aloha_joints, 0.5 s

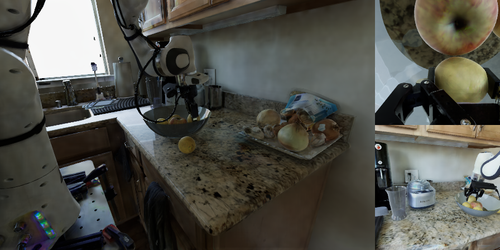R joints 15 16 2 -130 -5 154 42, 552 157 57, 13 1 -99, 37 93 5, 64. Camera 105 -472 333, 51 78 -36, 82 -57 -5
[0.253, 0.280, 0.028, -2.261, -0.079, 2.693, 0.726, 0.72]

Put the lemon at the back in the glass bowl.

[0.255, 0.289, 0.024, -2.255, -0.079, 2.696, 0.743, 0.87]
